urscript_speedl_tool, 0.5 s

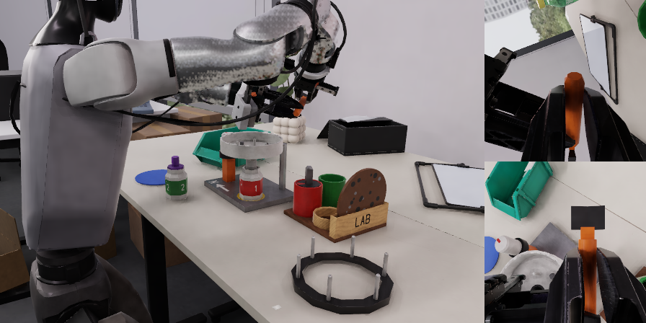R 121 114 811, -2 68 73, 92 29 -25, 12. L 102 131 778, 97 23 -11, -19 93 33, 12. Camera 327, 0 29 96, 100 0 0

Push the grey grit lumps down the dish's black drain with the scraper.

speedl(in_tool([0.000, 0.000, 0.000, 0.00, 0.00, 0.00]), a=5) # right
rq_move(172) # right
speedl(in_tool([-0.001, 0.001, 0.000, 0.00, 0.00, 0.00]), a=5) # left
rq_move(255) # left
